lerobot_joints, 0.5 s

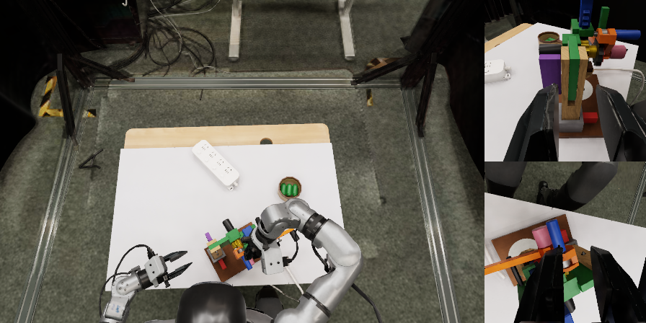R joints -87 -60 77 0 16 -62 71, 177 -62 269, -38 33 -87, -17 89 41, 20. L joints 26 55 5 -23 -37 -8 -48, 184 117 218, 44 -87 -24, -89 -46 2, 28. Camera 65 -42 1196, 38 0 -92, -3 -100 -1
{"right_j1.pos": -86.9, "right_j2.pos": -59.7, "right_j3.pos": 77.4, "right_j4.pos": 0.0, "right_j5.pos": 15.9, "right_j6.pos": -61.8, "right_j7.pos": 70.6, "right_grip.pos": 26, "left_j1.pos": 25.7, "left_j2.pos": 54.9, "left_j3.pos": 4.8, "left_j4.pos": -22.7, "left_j5.pos": -36.7, "left_j6.pos": -8.0, "left_j7.pos": -47.7, "left_grip.pos": 35}

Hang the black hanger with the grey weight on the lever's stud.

{"right_j1.pos": -85.2, "right_j2.pos": -65.7, "right_j3.pos": 78.7, "right_j4.pos": 2.3, "right_j5.pos": 25.7, "right_j6.pos": -63.9, "right_j7.pos": 64.4, "right_grip.pos": 24, "left_j1.pos": 23.8, "left_j2.pos": 56.9, "left_j3.pos": 12.5, "left_j4.pos": -3.8, "left_j5.pos": -43.4, "left_j6.pos": -16.0, "left_j7.pos": -63.4, "left_grip.pos": 36}
